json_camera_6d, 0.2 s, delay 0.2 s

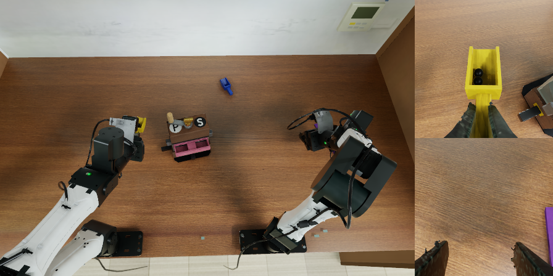R 362 -14 918, -23 -17 96, 95 -27 18, 53. L -223 -8 799, 12 -47 87, 99 16 -5, 11. Camera 878, 2 -43 -90
{"right": {"position": [0.362, -0.014, 0.918], "rotation": [-0.226, -0.948, -0.226, 0.946, -0.269, 0.182], "gripper": 0.053}, "left": {"position": [-0.223, -0.008, 0.799], "rotation": [0.117, -0.868, -0.483, 0.986, 0.159, -0.048], "gripper": 0.011}}

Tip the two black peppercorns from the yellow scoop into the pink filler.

{"right": {"position": [0.401, -0.002, 0.902], "rotation": [-0.268, -0.942, -0.202, 0.941, -0.301, 0.157], "gripper": 0.059}, "left": {"position": [-0.213, 0.036, 0.771], "rotation": [0.087, -0.884, -0.459, 0.993, 0.114, -0.030], "gripper": 0.000}}
